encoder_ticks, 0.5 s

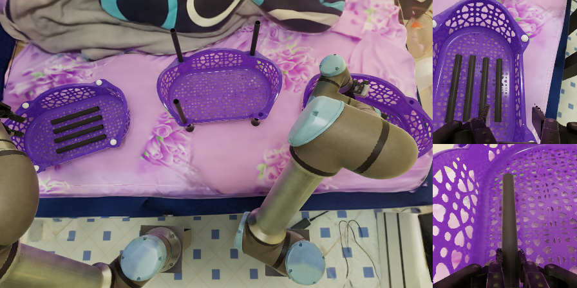R joints 65 -53 104 -156 -123 -90, 586 -518 34, -5 -58 -81, -88 41 -24, 20. L joints 134 -61 69 -77 -107 -65, 389 681 239, -5 -45 -89, -92 -33 22, 57. Camera 121 1 1034, 27 3 -96, 2 -100 -3
2784,1449,3231,272,649,1027,20,3571,1351,2831,1172,831,1309,57

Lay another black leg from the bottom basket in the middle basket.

2784,1451,3231,270,649,1027,33,3571,1351,2831,1172,831,1309,56
